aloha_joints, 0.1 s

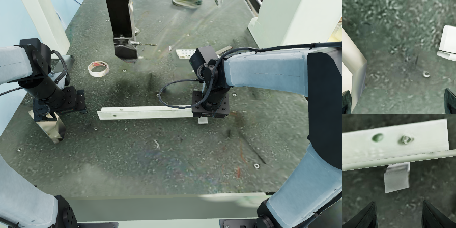R joints 22 96 61 -39 8 26, 333 -123 68, 31 -3 -95, -10 -100 -1, 44. L joints 13 91 62 -45 4 -1, 326 296 88, 27 0 -96, 23 -97 7, 88. Camera -81 4 569, 64 -2 -77, -3 -100 1
[0.230, 1.597, 1.077, -0.786, 0.063, -0.018, 0.90, 0.378, 1.675, 1.062, -0.677, 0.138, 0.455, 0.45]

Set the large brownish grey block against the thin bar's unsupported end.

[0.279, 1.617, 1.137, -0.810, -0.026, -0.210, 0.90, 0.378, 1.675, 1.062, -0.677, 0.138, 0.455, 0.46]
